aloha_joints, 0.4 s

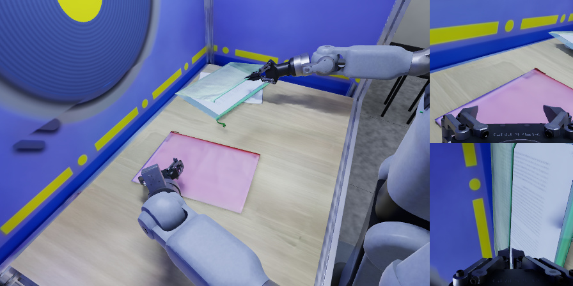R joints -72 42 22 90 146 -11 14, 582 -375 110, 88 27 -39, -42 9 -90, 4. L joints 50 -62 -9 -72 -28 21 30, 639 115 44, 64 -62 -45, -62 -77 18, 88. Camera 213 483 685, 36 -60 -72, -86 -51 -1
[0.872, -1.074, -0.151, -1.260, -0.486, 0.369, 0.523, 0.87, -1.252, 0.734, 0.386, 1.566, 2.547, -0.200, 0.236, 0.04]

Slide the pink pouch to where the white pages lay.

[0.491, -1.113, 0.029, -0.752, -0.382, 0.233, 0.877, 0.87, -1.252, 0.734, 0.386, 1.566, 2.547, -0.200, 0.236, 0.00]
